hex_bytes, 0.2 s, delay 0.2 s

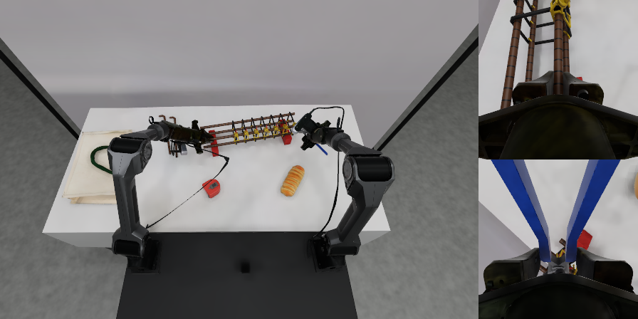R 303 838 614, 1 81 59, -68 43 -58, 43. L -117 894 628, 66 68 32, 19 26 -95, 12. Camera 1003, 1 86 51, 100 -1 0

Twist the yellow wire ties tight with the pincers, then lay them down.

8028427FB7968009C6FFF800800800800800800FFF
